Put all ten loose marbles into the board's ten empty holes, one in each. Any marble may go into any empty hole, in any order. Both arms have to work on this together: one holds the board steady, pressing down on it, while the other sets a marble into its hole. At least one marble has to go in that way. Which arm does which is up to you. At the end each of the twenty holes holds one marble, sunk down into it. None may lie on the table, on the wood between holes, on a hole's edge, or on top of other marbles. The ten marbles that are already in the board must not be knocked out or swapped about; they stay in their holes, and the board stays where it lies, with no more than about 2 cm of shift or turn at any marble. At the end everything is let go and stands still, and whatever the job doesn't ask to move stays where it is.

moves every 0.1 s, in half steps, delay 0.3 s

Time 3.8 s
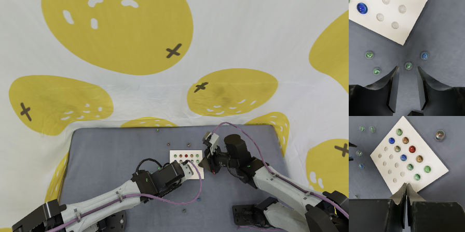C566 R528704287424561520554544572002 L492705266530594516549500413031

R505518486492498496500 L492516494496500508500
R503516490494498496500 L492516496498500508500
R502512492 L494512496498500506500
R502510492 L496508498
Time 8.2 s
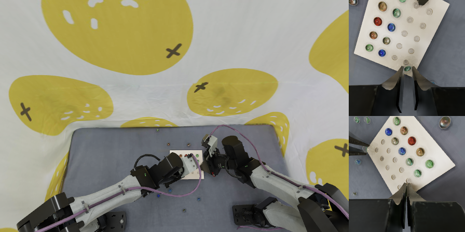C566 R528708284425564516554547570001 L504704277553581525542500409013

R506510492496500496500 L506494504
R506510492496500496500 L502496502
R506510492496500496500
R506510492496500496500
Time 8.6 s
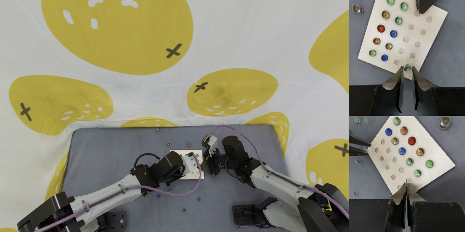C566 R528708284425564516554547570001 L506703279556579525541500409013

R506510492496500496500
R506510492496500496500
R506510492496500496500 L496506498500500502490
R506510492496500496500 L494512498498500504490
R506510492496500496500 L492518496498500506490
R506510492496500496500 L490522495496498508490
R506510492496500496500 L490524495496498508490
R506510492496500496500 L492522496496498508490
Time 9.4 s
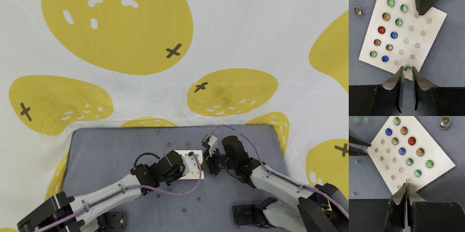C566 R528708284425564516554547570001 L506703279556579525541500409013

R506510492496500496500 L492518498498498506490
R506510492496500496500 L494514498
R506510492496500496500 L496510498
R506510492496500496500 L496508498
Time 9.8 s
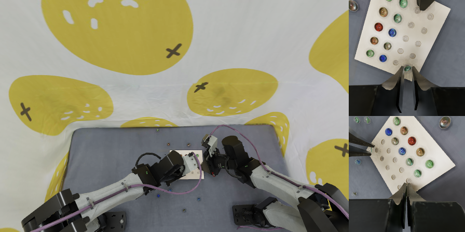C566 R528708284425564516554547570001 L505706278554581524541500409013

R506510492496500496500 L494508498
R506510492496500496500 L494508498
R506510492496500496500 L494508498
R506510492496500496500 L494508498
R506510492496500496500 L494508498
R506510492496500496500 L494506498
R506510492496500496500 L494506498
R506510492496500496500 L496506498
R506510492496500496500 L496506496
R506510492496500496500 L496504496
R506510492496500496500 L496504496
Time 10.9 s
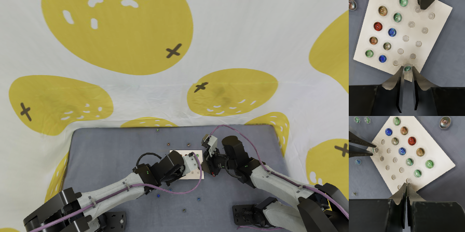C566 R528708284425564516554547570001 L505707279553581524541500409013

R506510492496500496500 L496504498
R506510492496500496500
R506510492496500496500
R506510492496500496500
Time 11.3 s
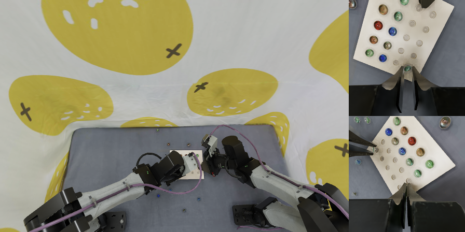C566 R528708284425564516554547570001 L505707278553582524541500409013

R506510492496500496500
R506510492496500496500 L500498500498500500514
R506510492496500496500 L500498500498500500505
R506510492496500496500
R506510492496500496500
R506510492496500496500
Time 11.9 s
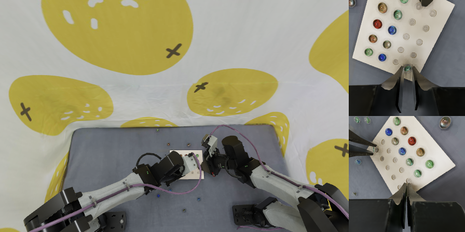C566 R528708284425564516554547570001 L505707278552582524541500409018

R506510492496500496500
R506510492496500496500
R506510492496500496500 L500486500502500498500
R506510492496500496500 L500474500504500494500
R506510492496500496500 L500454502506500492500
R506510492496500496500 L498434506507500490500
R506510492496500496500 L486432533511490487500
R506510492496500496500 L477440561513482483500
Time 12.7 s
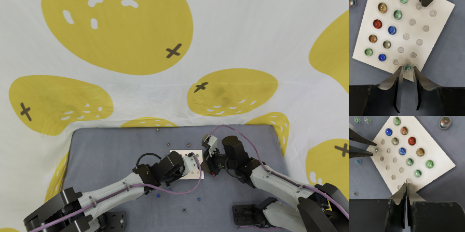C566 R528708284424564516554547570001 L505707278553582524541500409018

R506510492496500496500 L469452584519468477512
R506510492496500496500 L469462590526458471512
R506510492496500496500 L471466591532452466508
R506510492496500494500 L473466599536448462500
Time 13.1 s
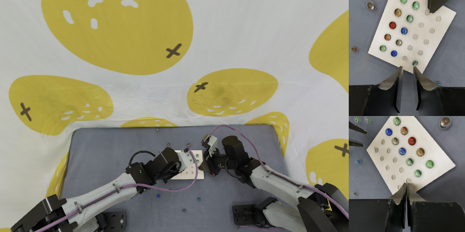C566 R528708284424564516554547570001 L502700283555578530547501412020

R506510492496500496500 L474458611538444460500
R506510492496500496500 L476452617542442458500
R506510492496500496500 L475454619540448460500
R506510492496500496500 L472466615536452466500
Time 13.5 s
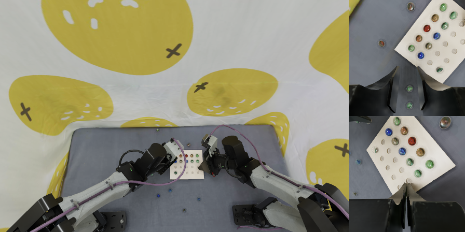C566 R528708284424564516554547570001 L495701296553567552568503427029

R506510492496500496500 L468472610529464474500
R506510492496500496500 L468470608525474479500
R506510492496500496500 L468476604519484485500
R506510492496500494500 L474476605517494489500
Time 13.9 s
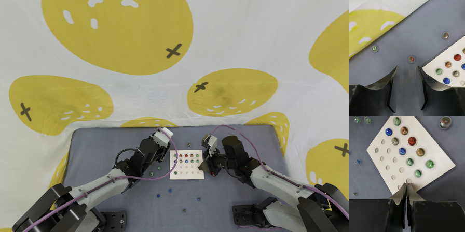C566 R528708284424564516554547570001 L491700309547554570582502443029

R506510492496500494500 L491480586517502491500
R506510492496500496500 L501488562514506493500
R508510492496500496500 L510492537514508495500
R506510492496500496500 L513488527514508497500
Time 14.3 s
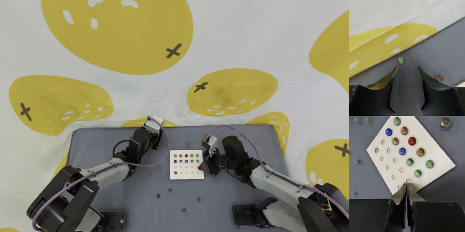C566 R528708284424564516554547570001 L483703324539550577589500455029

R506510492496500494500 L513476525516508497500
R506510492496500494500 L511472523516506497500
R508510492496500496500 L509470523514504497500
R508510492496500496500 L507474520514504497500
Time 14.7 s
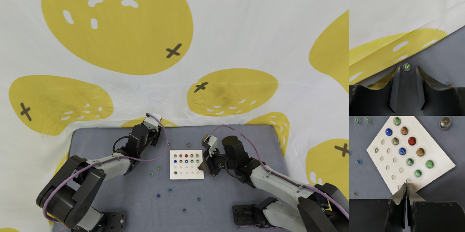C566 R528708284424564516554547570001 L483706327541550576589499454029

R506510492496500494500 L507476520512504497500
R506510492496500494500 L507476520512504497500
R508510492496500494500 L505480516510504499500
R506510492496500496500 L505484512508502498500
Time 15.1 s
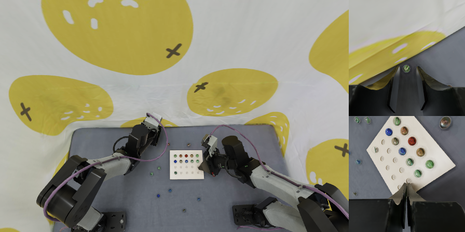C566 R528708284424564516554547570001 L483705327541549577588499453029

R506510492496500496500 L504490508
R506510492496500496500 L502496504
R506510492496500494500
R506510492496500496500
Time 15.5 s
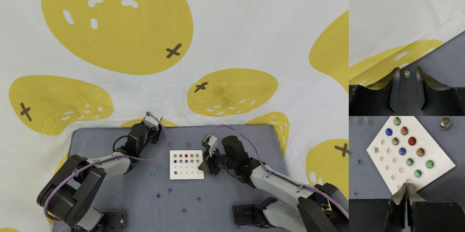C566 R528708284424564516554547570001 L484703330543544579588500452029

R508510492496500496500
R506510492496500496500 L498508498
R506510492496500494500 L496514496496500502500
R506510492496500494500 L494520494494500502500
R506510492496500496500 L494522492494500504500
R508510492496500496500 L494524492494500504500
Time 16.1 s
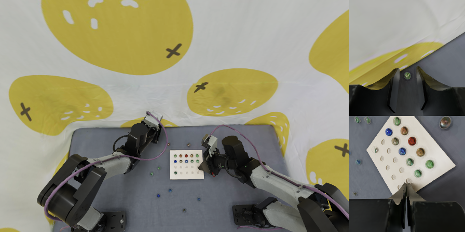C566 R528708284424564516554547570001 L484703330543544579588500452029

R506510492496500494500 L494526492492500504500
R506510492496500496500 L494522492494500504500
R506510492496500496500 L496516494
R506510492496500496500 L498512494
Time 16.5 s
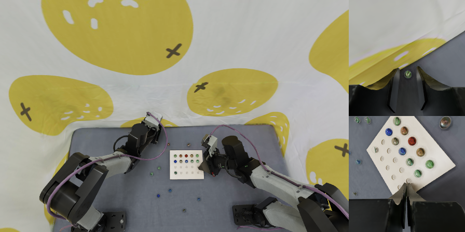C566 R528708284424564516554547570001 L484705330543546578588500452029

R506510492496500494500 L498510496
R506510492496500496500 L498506496
R508510492496500496500 L498504496
R506510492496500494500 L498504496
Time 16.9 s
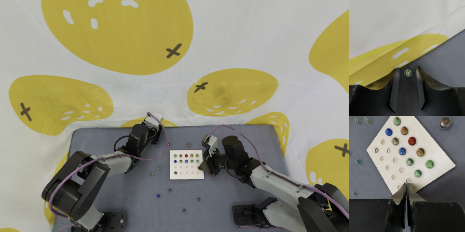C566 R528708284424564516554547570001 L484707329542547577588500452029

R506510492496500494500 L498504496
R508510492496500494500 L498504496
R508510492496500496500 L498504496
R506510492496500496500 L498504496
R506510492496500496500 L498504496
R508510492496500494500 L498504496
R506510492496500494500 L498504496
R506510492496500496500 L498504496
R508510492496500496500 L498504496
R506510492496500494500 L498504496
R506510492496500494500 L498504496
R506510492496500496500 L498504496
R508510492496500496500 L498504496
R508510492496500494500 L498504496
R506510492496500494500 L498504498
R506510492496500496500 L498504498
R506510492496500494500
R508510492496500494500
R506510492496500496500 L498504498
R508510492496500494500 L498506496498500502500
R506510492496500494500 L498506496
R506510492496500494500 L498506498
R506510492496500496500 L498506498
R508510492496500496500 L500504498
R506510492496500494500 L500504500
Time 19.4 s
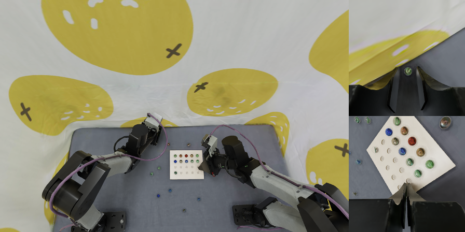C566 R528708284424564516554547570001 L483708329542549577587500452029

R506510492496500494500
R506510492496500496500
R508510492496500494500
R506510492496500496500
R506510492496500494500
R506510492496500494500
R508510492496500496500
R508510492496500494500
R506510492496500494500 L500498500500498500478
R506510492496500494500 L500498500500500500478
R506510492496500496500 L502498500500500500487
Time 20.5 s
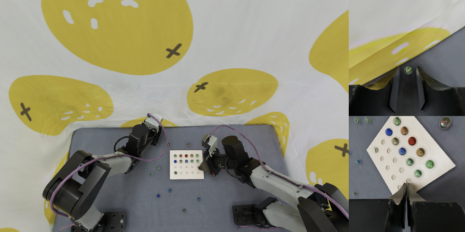C566 R528708284424564516554547570001 L483709328542549576587501452029

R508510492496500496500 L502498500500500498495
R508510492496500494500 L502498500500500498495
R506510492496500494500 L502498500500500498495
R506498492496500494500
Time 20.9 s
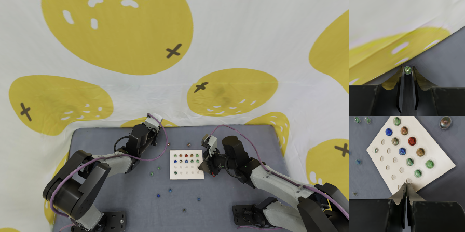C566 R528708284424564516554547570001 L483709328542549576587501452013

R508486492496500494500
R507464490496500496500 L500486500
R504442492 L500474500504500496490
R487430475507492490500 L502454498506500496490
R472424460513482487500 L502434496508500494490
R463442436517472475529 L524424471502506502490
R470462428520468467529 L543430448495514510490
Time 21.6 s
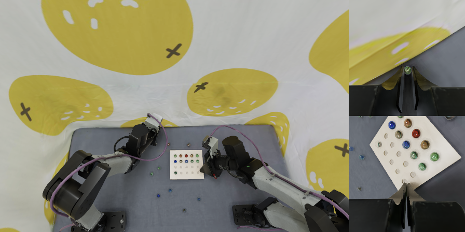C566 R528704281426566512554548570001 L483709328542550576587501452013

R474478428524466461517 L560452425483524521490
R476484435528466461500 L565468419476530529490
R473488440532466462500 L555480419472532537490
R471494442532466460500 L549488413470534540490
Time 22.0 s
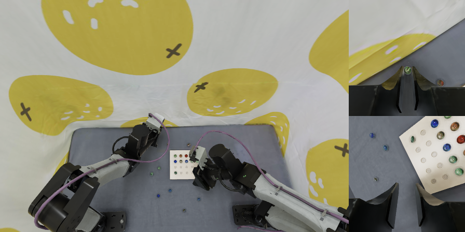C566 R520698266433575499540536584030 L489699321546552572584501445013

R473500444534464460500 L545494408470534542490
R471502446536464462500 L543496404468536542490
R473514450534468468500 L541502404468536544490
R471524452532470472500 L539514404465538546490
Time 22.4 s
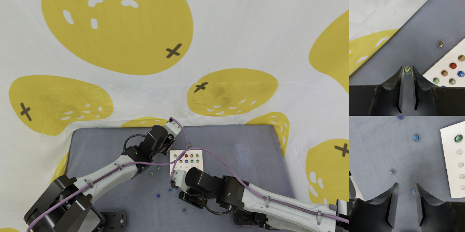C566 R514699250450586493522521595030 L501697309549568555571505430013

R481528479525482481500 L536528398463538548490
R486526499521490489500 L534530396461538550490
R489512517516498499500 L532530396464536544490
R485504521514500503500 L534532398466534538490
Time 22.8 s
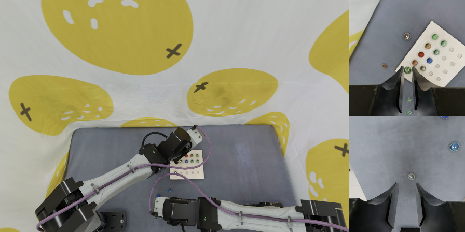C566 R510705238467594494504508600030 L512696297544583536555507417013

R483496519512500507500 L515538417472524531490
R483494517510500507500 L501540440479516523490
R485492517510498507500 L490532463485510515490
R485492515508498506500 L491520479491506510490
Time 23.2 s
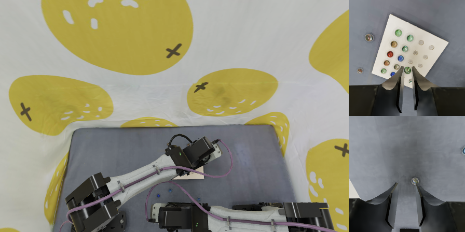C566 R511708238471596497504505600030 L520700284533593517539503408013

R487492515508498506500 L495510488494504506490
R487492515508500506500 L495506490494504504490
R489492515508500504500 L493504490494504504490
R491492512506500504500 L495504490494504504490
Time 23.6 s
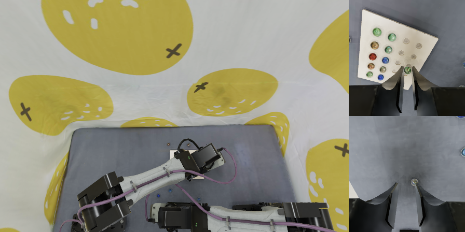C566 R510708238471596497504504600030 L520704280528595513537501407013

R494492508 L495504488494504504490
R494492504 L495504490496504504490
R494494502 L495504490496504504490
R494494500 L494504494
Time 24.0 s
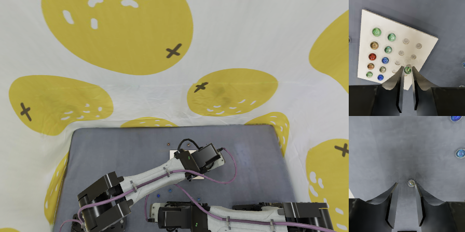C566 R510708240470595500503501600030 L520704280528595512537501407013

R494494500 L496502496
R496494500
R496494500
R496494500
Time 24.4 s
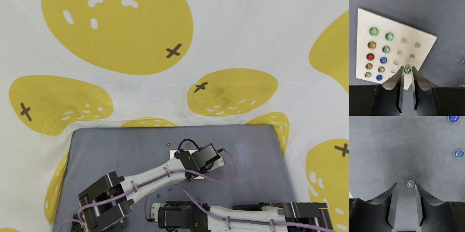C566 R510708240469595500503501600030 L519705279527596510535500406013

R496494500 L504496502
R496494500 L504498502
R496494500
R498496500
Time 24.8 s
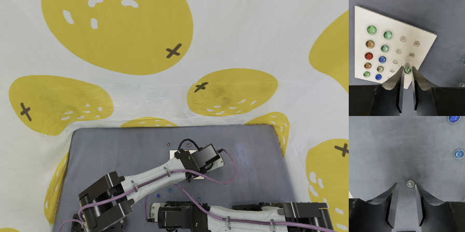C566 R510708240469595500503501600030 L519705279527596510535500406013

hold
hold
hold
hold
hold
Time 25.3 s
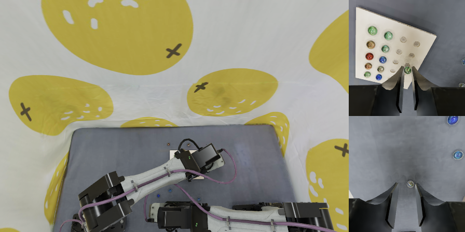C566 R509707240468595500503501600030 L519705279527596510535500406013

hold
R504504502500502498500 L496504500500498502490
R506508504500502496500 L494508498
R510512507500504494500 L492512498498498504490
R512518509498504492500 L490516497498498506490
R514522507499504490500 L488520497498498506490
R514524505499502490500 L490518495498498506490
R514526501499500488500 L492514498
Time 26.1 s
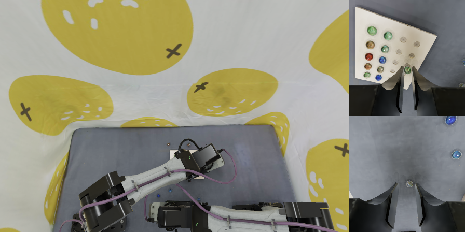C566 R509707241468595501503501600030 L519705279527596510535500406013

R514528499499500488500 L492512498
R514528499499500488500 L492508498
R512524499499500490500 L492506498
R512522499499500490500 L492506498
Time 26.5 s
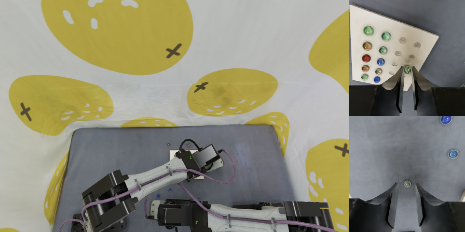C566 R509708242469595501505501600030 L518707279525596509535499406013

R512522499499500490500 L492506498
R512522499499500490500 L492506498
R510520499498500492500 L492506498
R508512498 L492506498
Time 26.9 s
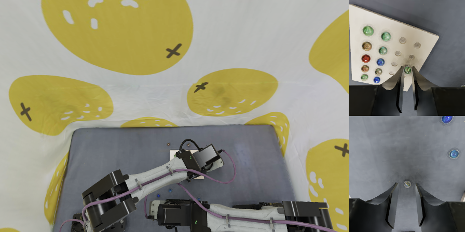C566 R509708242470595501505500600030 L518707279525597509535499406013

R504504498 L494506498
R504502498 L496502500
R504502498
R504502498
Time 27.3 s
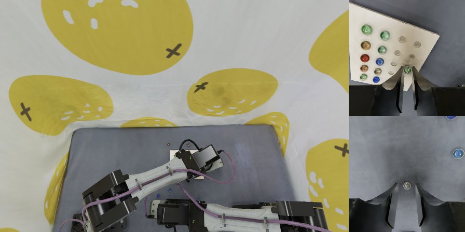C566 R510710242472596501505500600030 L518708278524597508535499406013

R504502500
R504502500
R504502500
R504502500
R504502500
R504502500
R504502500
hold
R504502500
R504502500
R504502500
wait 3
R504502498500500498478 L500500500500500500514
R502502500500500498478 L500500500500500500505
R502502500500500498487
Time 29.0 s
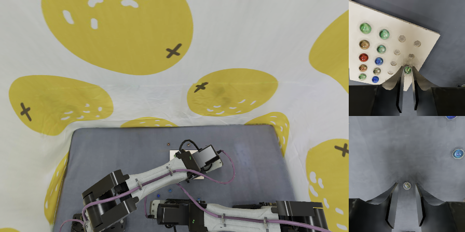C566 R510710242472596501505500600030 L518708278524597508535499407013

hold
hold
hold
hold
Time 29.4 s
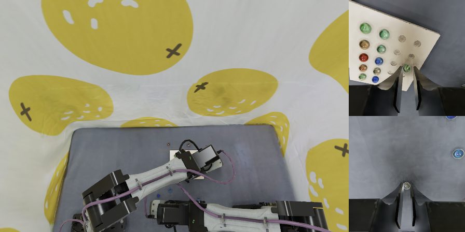C566 R510710242472596501505500600012 L518708278524597508535499407018

L500488500500500498500
L500476500502500494500
L498454500504500492500
L496432500505500490500
R498488500502500506490 L464420502505494490500
R498476500501500510490 L428422502504486492500
R500454500501500512504 L392444502500472496512
R502434500501500516500 L375464507500462498512
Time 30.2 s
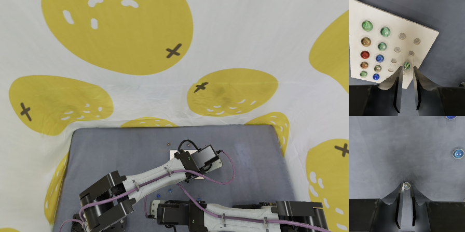C566 R510710242472596501505500600012 L517705278525596509536500407018

R505422516501504520500 L375484507500458498508
R510422533503510520500 L379496507502456496500
R517438553505518522500 L393510508502460494500
R527454560507522522500 L411518513506464492500
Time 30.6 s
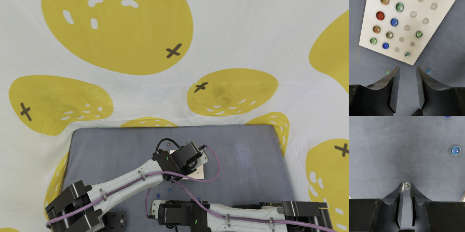C566 R511707242470595501505500600012 L501698278526596513547499412029

R531466564509524525500 L451524517508474492500
R524470567510524529500 L481526519509484490500
R512470571512524535500 L507516522509492490500
R502468574514524539500 L511508523509494490500
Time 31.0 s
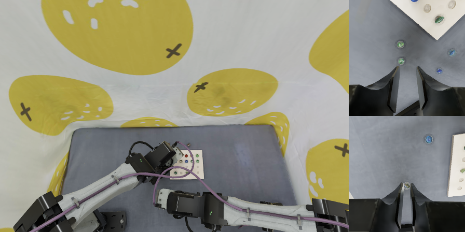C566 R516700251462592506517501598012 L480704276519597516566499425029

R496468576516524541500 L513502521506496492500
R494466578518524541500 L507502514504496494500
R492470578518520539500 L503500512504496496500
R492470578518518537500 L501500510
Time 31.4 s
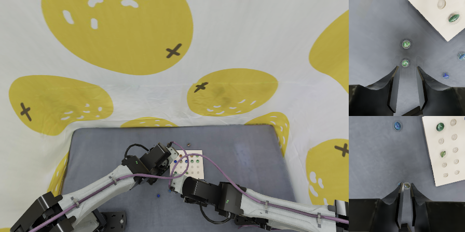C566 R522700261456589515533500595012 L480706277522596519567499426029

R490476576516510531500 L501500510
R490480574515504527500 L501498510
R483488557513496525500 L501500510
R480500541511492521500 L500500506
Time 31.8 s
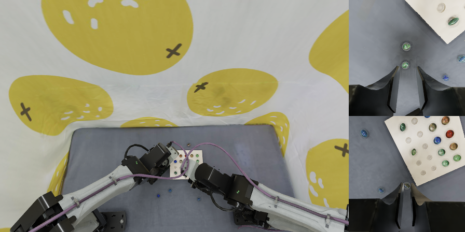C566 R526701273452584526546499589012 L481706278522595520568499426029

R475502521509488517500
R473496513509490517500
R469484512509492517500
R471480512509494517500
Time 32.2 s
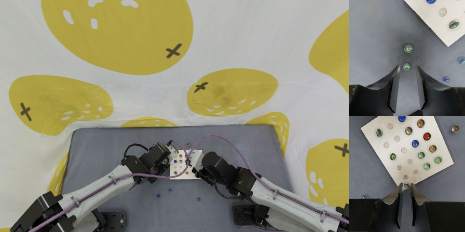C566 R528705279450582528548499588012 L481706279523595521568499427029

R475478511509494515500
R475478511509496515500
R477478511509496515500
R477478509507496514500
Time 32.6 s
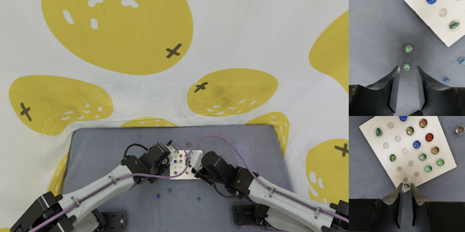C566 R528705279449581527546499589012 L481706279523595521568499427029

R482480507507496512500
R486482505505498510500
R492486504504498506500
R494490504
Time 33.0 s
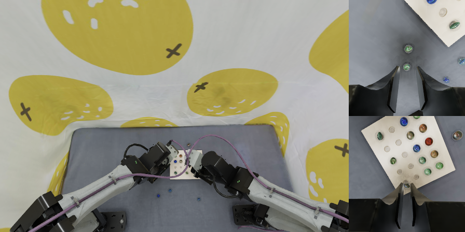C566 R526705280447580528546499589012 L481706279523595521568499427029

R498494502
hold
hold
R502504500 L498504498498500502500
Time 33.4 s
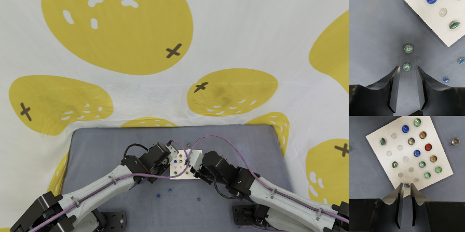C566 R525703280444577529544499590012 L481706279523595521568499427029

R504510496498500496500 L494508498
R506516494496500494500 L492514496496500504500
R510524493494500492500 L490516493494500506500
R511528491493500490500 L494516496494500506500
R513534491493500490500 L494514496494500506500
R511532491493500490500 L498510498
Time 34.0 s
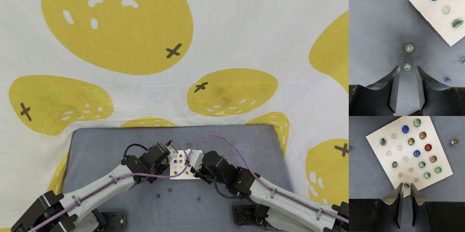C566 R525703280443577529545499590012 L480708278521596520569499428029

R510528493493500490500 L500506500
R508524494494500492500
R506520494494500494500
R506516494496500494500
